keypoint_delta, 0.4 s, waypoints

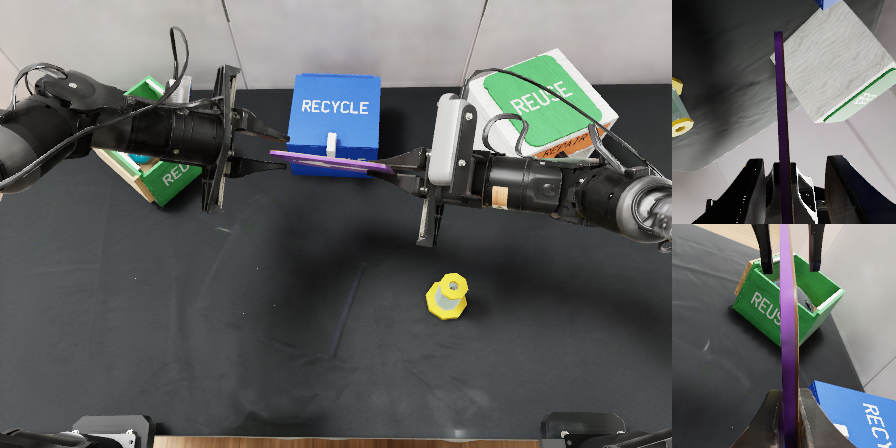R 36 509 325, -91 28 31, 15 -48 87, 4. L -89 493 343, 79 58 20, 15 -49 86, 26. Camera 718, -3 90 44, 100 3 0

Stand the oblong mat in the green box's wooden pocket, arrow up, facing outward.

R500500500500497504499502496 L517516502499504496500499504
